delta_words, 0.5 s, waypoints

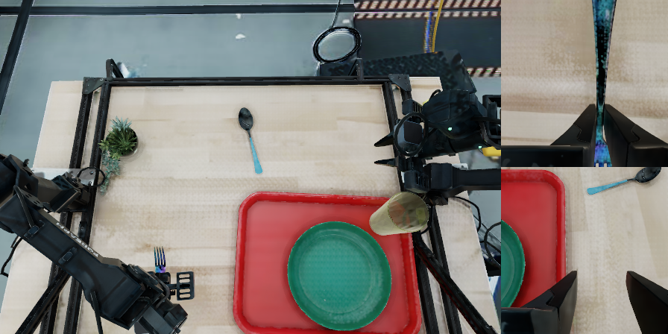R 279 633 255, -59 80 11, 10 -6 99, 36. L -204 776 -12, -1 100 1, -100 -1 -8, 5. Camera 859, 0 94 33, 100 0 0

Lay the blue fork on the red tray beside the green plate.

R right 0 tipaway 0 open 1 L right 165 up 10 away 18 tipnear 2 cw 5 tipright 11 close 5
